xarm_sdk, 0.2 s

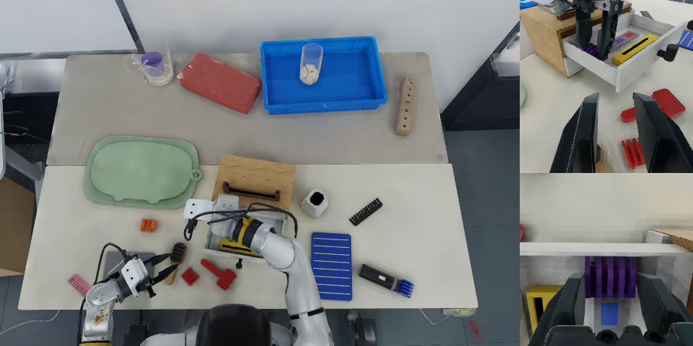R 300 67 72, 3 15 -99, 99 -16 1, 36. L 196 173 123, 54 -81 -25, -83 -55 0, 23. Camera 56 -44 1085, 35 1 -94, 1 -100 -1
right.set_servo_cartesian([299.8, 67.0, 72.0, 179.7, -9.0, 80.8])
right.set_gripper_position(370)
left.set_servo_cartesian([195.7, 172.8, 122.6, -179.9, -75.3, -56.5])
left.set_gripper_position(244)

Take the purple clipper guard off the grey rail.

right.set_servo_cartesian([298.9, 59.5, 72.9, 179.9, -9.0, 80.8])
right.set_gripper_position(0)
left.set_servo_cartesian([195.8, 172.9, 122.8, -179.8, -75.4, -56.6])
left.set_gripper_position(240)
